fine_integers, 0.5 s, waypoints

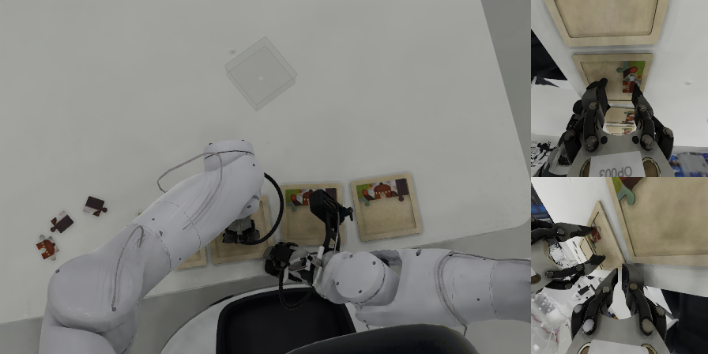R 335 15 15, 43 56 -70, -42 -56 -71, 6. L 400 55 18, -6 -1 -100, 100 -5 -6, 40. Camera 131 59 1392, 24 -4 -97, -18 -98 0
33460,1536,1538,-22524,7551,-3167,590,40005,5478,1775,-22488,-21366,809,3984

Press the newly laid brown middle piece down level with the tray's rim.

33461,1528,1559,-22530,7551,-3165,724,40795,6797,1958,-22424,-21394,656,4136
